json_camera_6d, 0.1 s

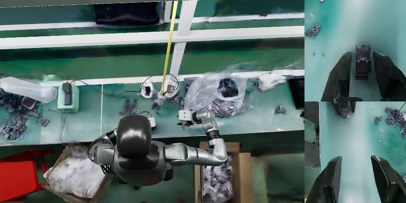R 140 97 1102, -67 20 72, 4 -95 30, 35. L 6 138 1171, 69 10 72, 17 94 -29, 27. Camera 1170, 1 -30 -96
{"right": {"position": [0.140, 0.097, 1.102], "rotation": [-0.742, -0.226, -0.631, 0.036, -0.954, 0.299], "gripper": 0.035}, "left": {"position": [0.006, 0.138, 1.171], "rotation": [0.706, -0.321, -0.631, 0.166, 0.942, -0.293], "gripper": 0.027}}

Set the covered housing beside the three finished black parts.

{"right": {"position": [0.140, 0.097, 1.102], "rotation": [-0.741, -0.226, -0.632, 0.038, -0.954, 0.297], "gripper": 0.036}, "left": {"position": [0.004, 0.139, 1.173], "rotation": [0.710, -0.326, -0.624, 0.175, 0.940, -0.292], "gripper": 0.020}}
